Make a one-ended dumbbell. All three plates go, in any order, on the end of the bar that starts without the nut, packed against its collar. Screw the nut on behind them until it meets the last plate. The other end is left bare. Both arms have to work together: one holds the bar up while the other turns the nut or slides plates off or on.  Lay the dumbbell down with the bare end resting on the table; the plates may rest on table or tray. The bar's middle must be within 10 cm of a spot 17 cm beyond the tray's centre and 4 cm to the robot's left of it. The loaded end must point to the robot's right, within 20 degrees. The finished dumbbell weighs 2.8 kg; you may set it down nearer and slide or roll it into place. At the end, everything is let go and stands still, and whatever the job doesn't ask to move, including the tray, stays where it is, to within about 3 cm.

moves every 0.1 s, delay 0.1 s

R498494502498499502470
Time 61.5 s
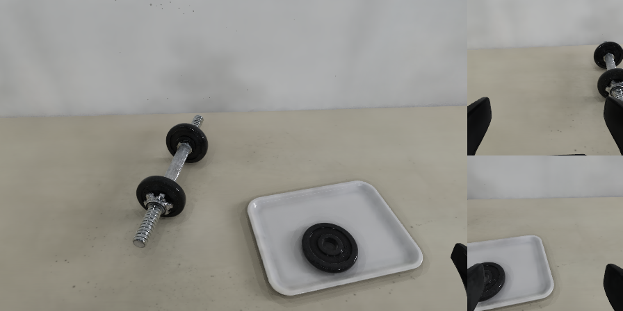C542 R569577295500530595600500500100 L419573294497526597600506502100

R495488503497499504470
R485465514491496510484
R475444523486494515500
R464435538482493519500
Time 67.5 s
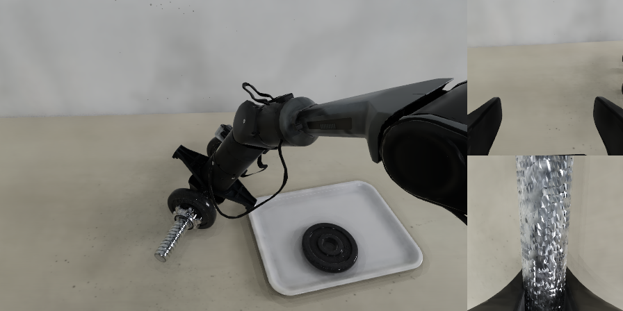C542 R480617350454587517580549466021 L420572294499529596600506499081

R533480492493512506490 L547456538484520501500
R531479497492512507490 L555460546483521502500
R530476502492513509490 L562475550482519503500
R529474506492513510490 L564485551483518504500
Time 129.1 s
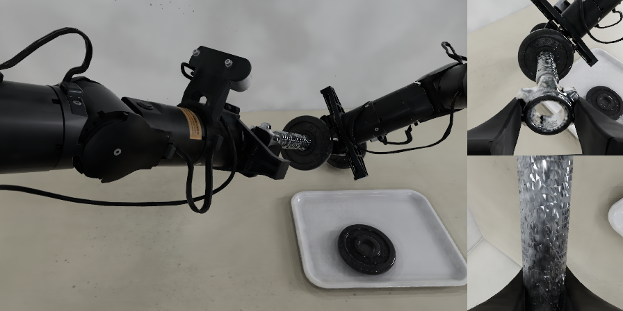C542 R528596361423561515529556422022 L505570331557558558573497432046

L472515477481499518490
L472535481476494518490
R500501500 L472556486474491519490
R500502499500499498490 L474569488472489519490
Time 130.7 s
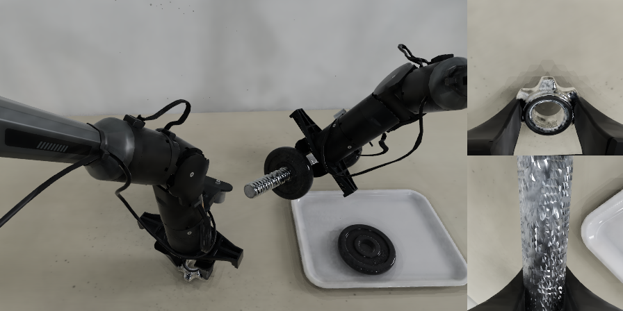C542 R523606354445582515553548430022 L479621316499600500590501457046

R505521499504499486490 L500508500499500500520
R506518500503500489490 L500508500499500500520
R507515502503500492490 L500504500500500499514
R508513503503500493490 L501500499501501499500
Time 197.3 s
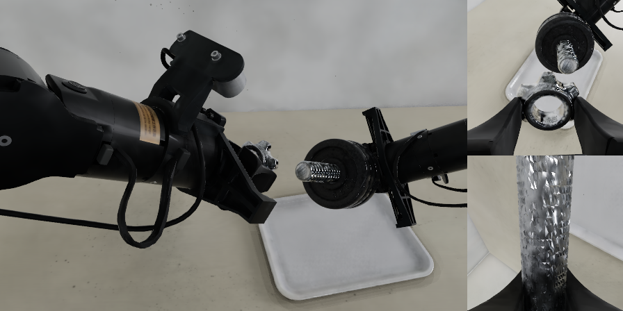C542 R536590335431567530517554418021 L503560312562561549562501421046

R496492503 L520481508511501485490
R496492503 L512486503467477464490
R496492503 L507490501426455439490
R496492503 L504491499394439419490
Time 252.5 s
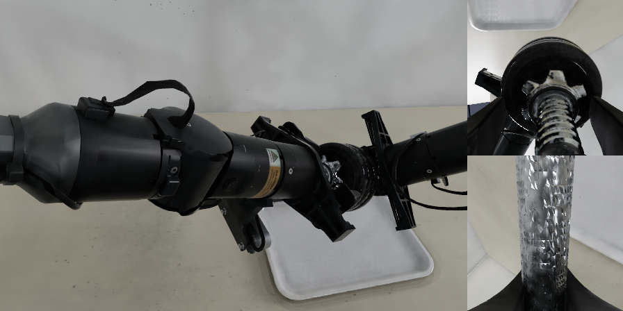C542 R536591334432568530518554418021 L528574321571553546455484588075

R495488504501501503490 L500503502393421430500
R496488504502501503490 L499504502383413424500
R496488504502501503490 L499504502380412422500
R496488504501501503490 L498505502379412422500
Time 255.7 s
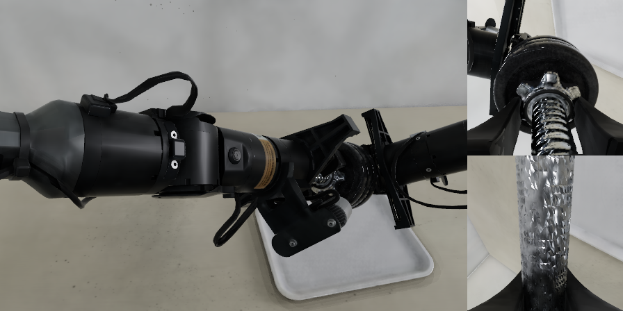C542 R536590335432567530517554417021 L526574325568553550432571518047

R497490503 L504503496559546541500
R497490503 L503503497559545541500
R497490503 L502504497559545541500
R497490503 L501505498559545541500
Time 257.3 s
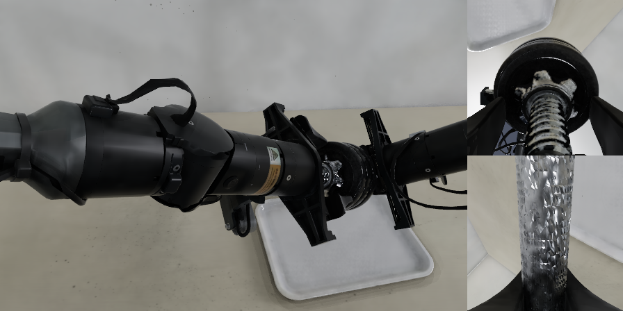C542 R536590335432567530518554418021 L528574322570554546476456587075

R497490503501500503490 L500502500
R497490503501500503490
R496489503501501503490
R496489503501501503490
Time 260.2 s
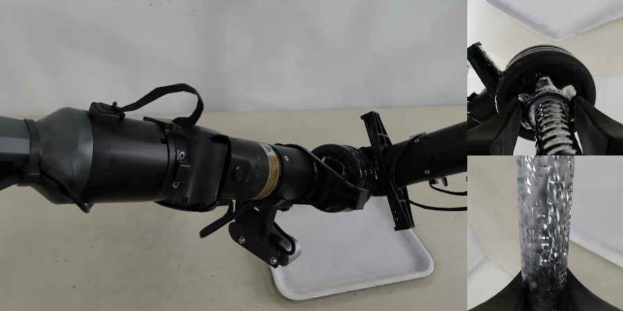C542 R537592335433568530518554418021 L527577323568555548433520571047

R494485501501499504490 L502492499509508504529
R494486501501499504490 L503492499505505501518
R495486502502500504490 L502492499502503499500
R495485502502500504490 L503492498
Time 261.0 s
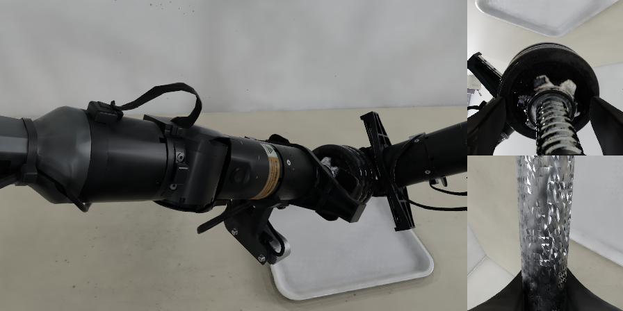C542 R536592335433568529518553417021 L528576323569555547439509579075

R495486503502500504490 L500497501
R495486503502500504490 L500498501
R495486503502500503490
R495486503502501504490
R495486503502501504490
R495486503502501503490
R496486503502501503490
R495486503502501504490
R495486503502501504490
R495486503502501504490
R496486503502501503490
R496487503502501503490 L493497497
R495487503501501504490 L487493493
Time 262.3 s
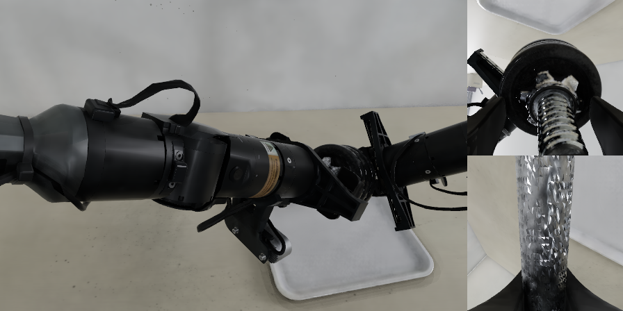C542 R536591334433568529518554418021 L528574323570554547440509579075

R495487503501501504490 L481492490500499500500
R496487503502501504490 L479495488
R496487503501501504490 L468489482500499500500
R495487503501500503490 L457482476501499498500
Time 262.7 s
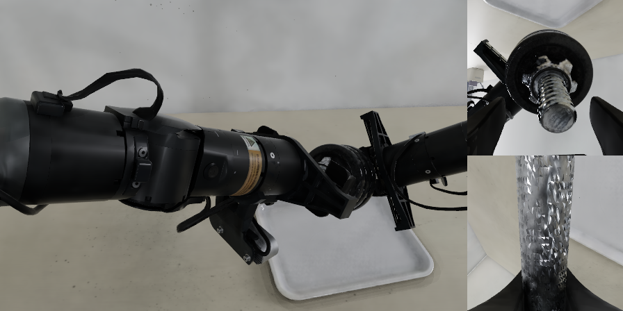C542 R536591334433568529518554418021 L523569319571552548439509579075

R497488503 L450476471503499497500
R499489503501499502490 L449474470504499495500
R508494501502494497490 L445487480503496497500
R518499500502490492490 L441500490501493499500
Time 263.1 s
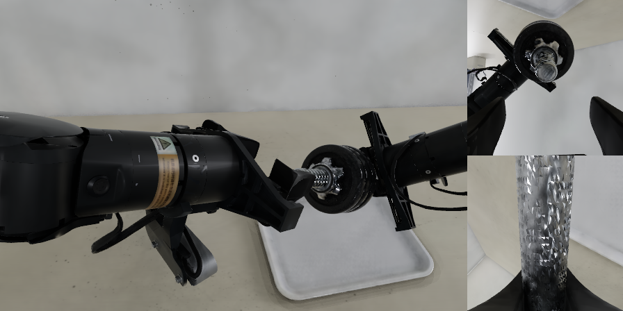C542 R536591334433568528520554418021 L507559311573545551439509578075

R529505500503486487490 L439510497500490500500
R537510500504484483490 L438512499500488501500
R542514500504483481490 L438511499501487500500
R543515499505483480490 L438510499502486499500
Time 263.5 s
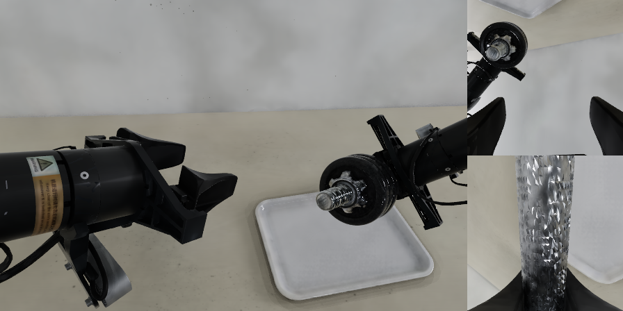C542 R545594333439577519541551424021 L487559309567542561430510571075

R543514499504482481490 L437511500502484499500
R543514500503481481490 L438511500503483499500
R543512501501479480490 L452510499502486499500
R543512502500477479490 L465509499501490500500
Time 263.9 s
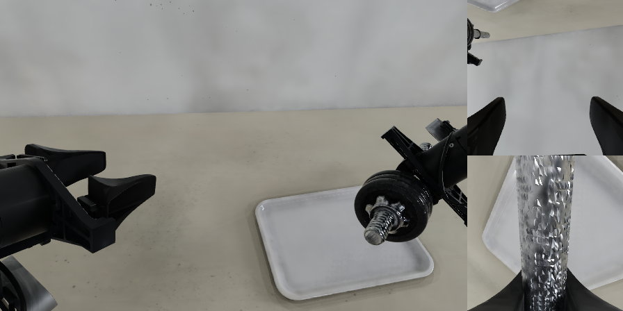C542 R557599332451587509566543439021 L466559309556537574419509558075

R545511503501476478490 L474509500501492500500
R547511503501476478490 L476509500500493500500
R549511504502476477490 L485509499499495501500
R551511504503476476490 L493508498
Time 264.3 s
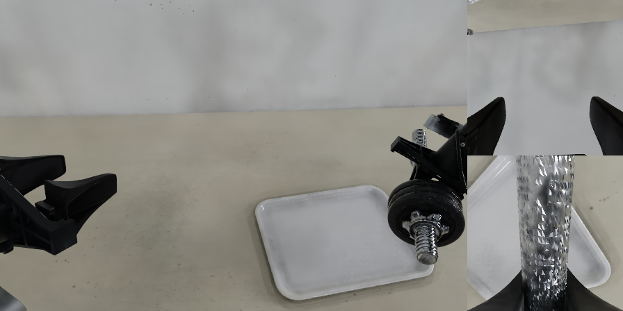C542 R568603333467594497587529460021 L457560309549534580413509549075

R550511506504475477490 L497507498
R549511507505474478490 L497508499
R547511511505472479490 L497509499
R546511513505470480490 L497509500
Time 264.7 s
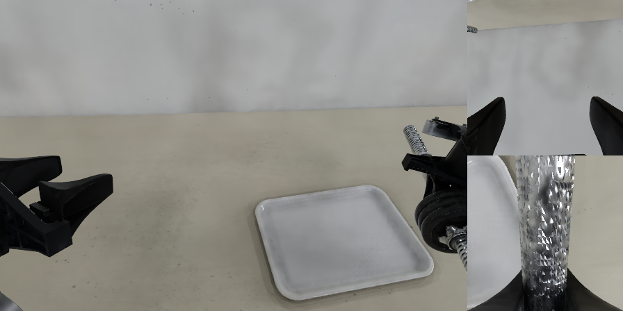C542 R579607333484598491598515484021 L457559309549534580414509549075

R545511515505469481490 L497507500
R544510516505468481490 L498504500
R540511517504469482490 L499502500
R537512517502470483490
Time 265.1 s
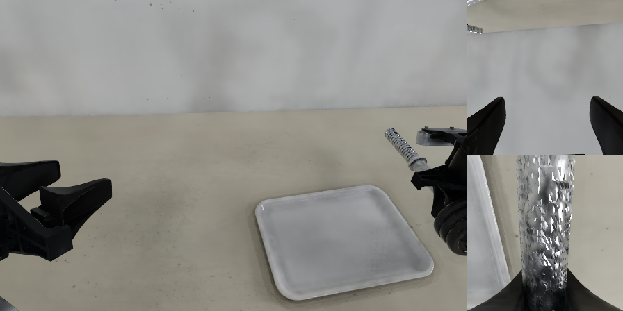C542 R586612335495599489599506513021 L456561309548535580413509548075

R531512519500473485490
R525512520499474487490
R520506525501477487490
R516500528502478487490
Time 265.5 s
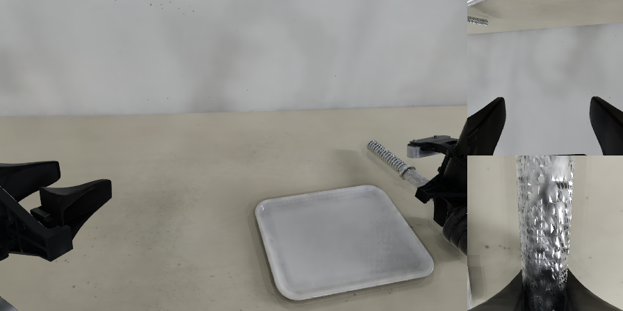C542 R590619338502599485594503534021 L456561309548535580413509548075

R514495532504479486490
R514495535506479486490
R515494537508479485490
R515495538508479485490
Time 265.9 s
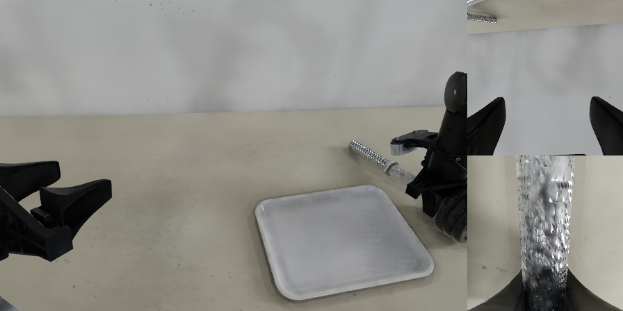C542 R588619345508599486588500548021 L456561309548535580413509548075

R515494539508479485490
R515494541509479486490
R515494542510479486490
R514494543510478485490
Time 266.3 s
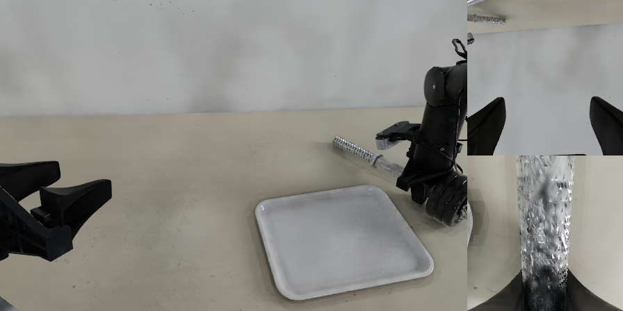C542 R586619353513599490581495559021 L456561309548535580413509548075

R512494543510478486490
R510494544511477486490
R505494543511476487490
R500494542511476487490
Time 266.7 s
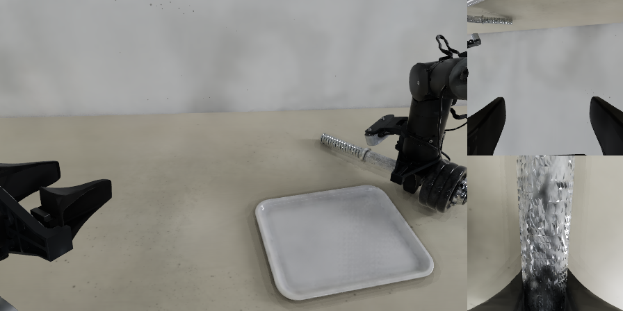C542 R584619360517598494572491569021 L456561309548535580413509548075

R497494543511475488490
R494494543511475489490
R493494543512474489490
R492494543512474489490
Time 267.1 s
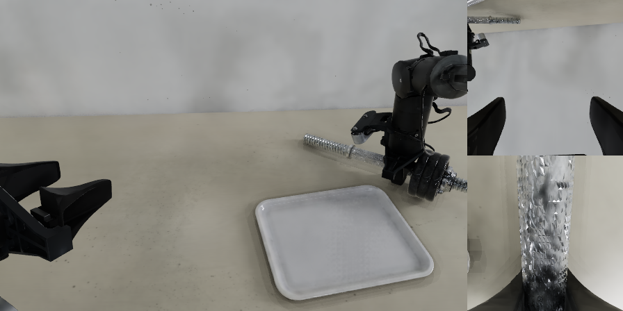C542 R579619365519598499560489580021 L456561309548535580413509548075

R491494544512475489490
R489493546513475490490
R487494543513475491490
R485494540513476491490
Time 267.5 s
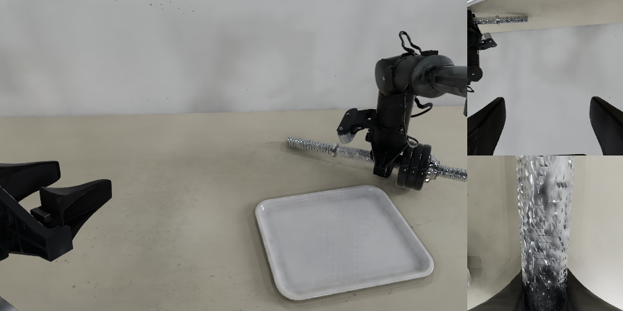C542 R574620371520598503545488588021 L456561309548535580413509548075

R483495537513477492490
R480495535513478492490
R478495534513478493490
R475495533513478493490
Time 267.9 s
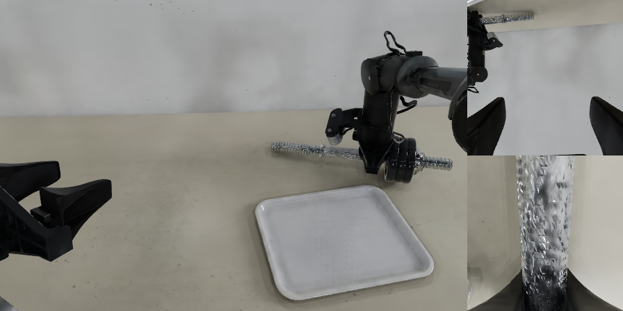C542 R568620373519598507531488594021 L456561309548535580413509548075

R474495533513478494490
R473495533514479494490
R475496532513480494490
R476497531513481495490
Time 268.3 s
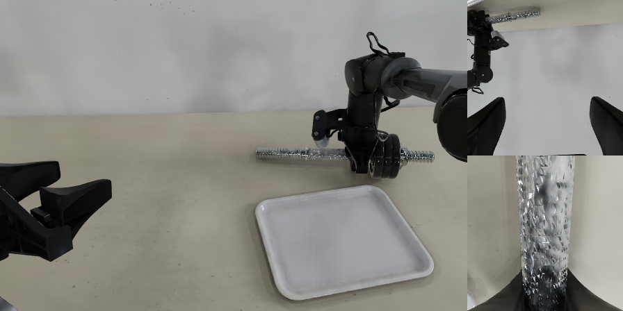C542 R560620375518598510518487598021 L456561309548535580413509548075

R479500530513482495490
R482503529513484495490
R485504528513486495490
R486506528512487496490
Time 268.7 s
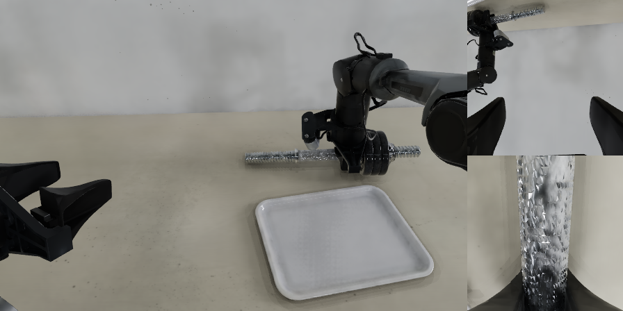C542 R555620376516598511508487599021 L456561309548535580413509548075

R488506528512488496490
R489506527512488496490
R491506526512489496490
R492506525512490496490
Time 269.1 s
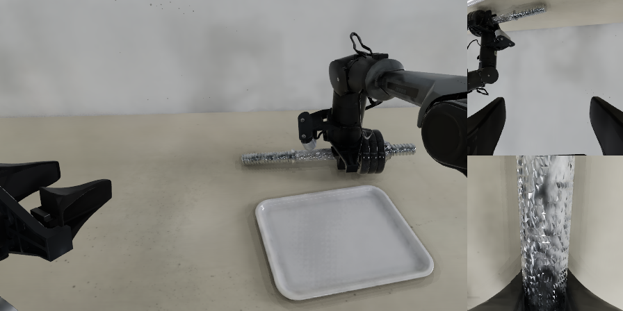C542 R554620376516598512505487599021 L456561309548535580413509548075

R493506525512491496490
R492506525512491496490
R492506525512491496490
R494505523511492497490
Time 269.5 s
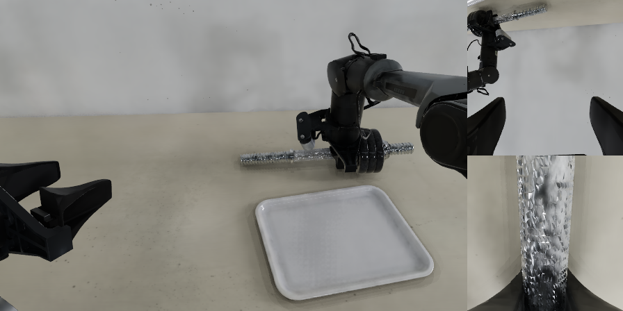C542 R553620377516598514503485599021 L456561309548535580413509548075

R497505520510494498490
R501505516507496499490
R504505512505498499490
R505505508504499500490
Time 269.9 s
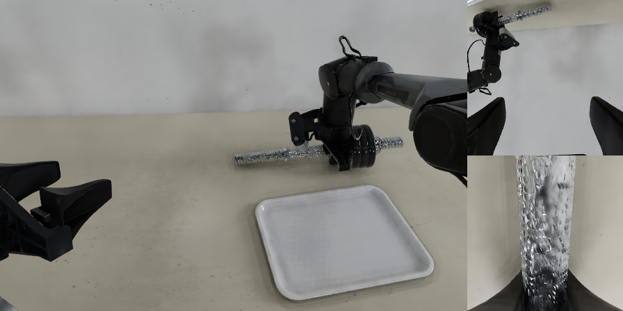C542 R550620381517596521497479598021 L456561309548535580413509548075

R505505506
R505505504
R504505502
R504504500
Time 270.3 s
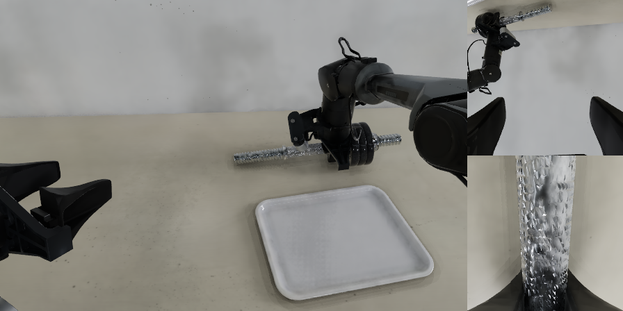C542 R550620383516595525495475597021 L456561309548535580413509548075

R504504499
R504504499
R504504499
R504504498
R503504499
R503504499
R503503499
R503503499
R503503499
R503503499
R503503499
R503503499
R502502499
R502502499
R502502499
R502502499
R502502499
R502502499
R502502499
R502502499
R502502499499501500515
R502502499499501500515
R502502499499501500512
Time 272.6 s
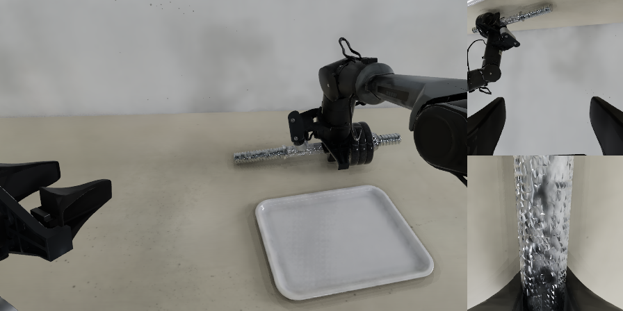C542 R550620384515595527495473596028 L456561309548535580413509548075

R502503492496501499500
R501503492496501499500
R501503492496501499500
R501500491496501499500
R500498492497500499500
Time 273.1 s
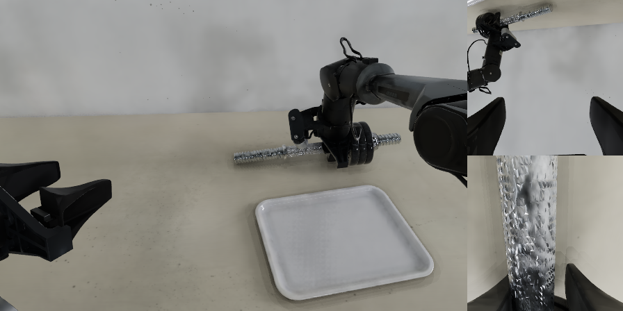C542 R550620385515595528495472596035 L456561309548535580413509548075

R498488490
R497478487497500499500
R494466483498500499500
R492457482500500499500
R488451482503499499515
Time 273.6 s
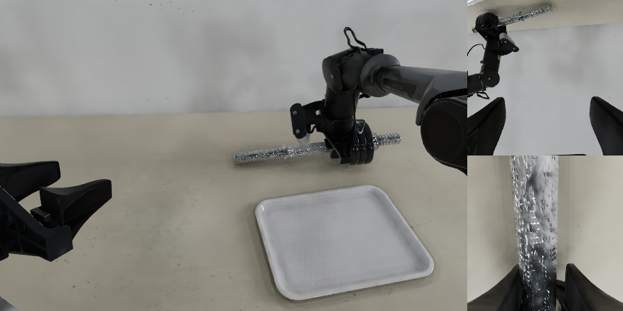C542 R550613383516595527497474596035 L456561309548535580413509548075

R483449481505499499515
R482461483504498499508
R481473486502497500500
R483487490
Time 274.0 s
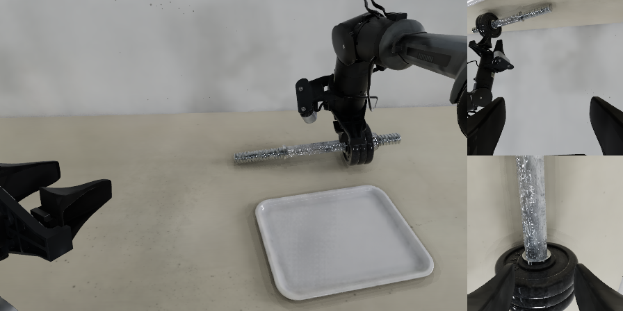C542 R550598380517593532498468595049 L456561309548535580413509548075

R485496491
R487499492
R486499492
R486498493
R486498493
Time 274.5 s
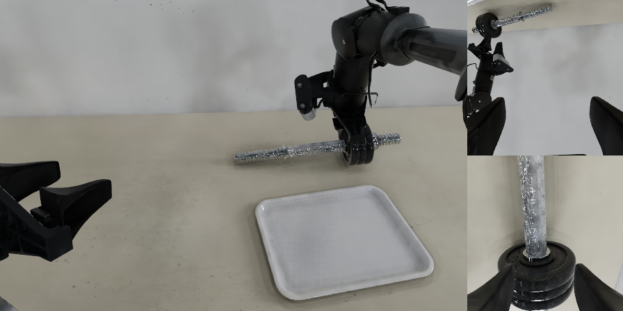C542 R550597379517593532498468595050 L456561309548535580413509548075

R488498495
R492499496
R497500498
hold
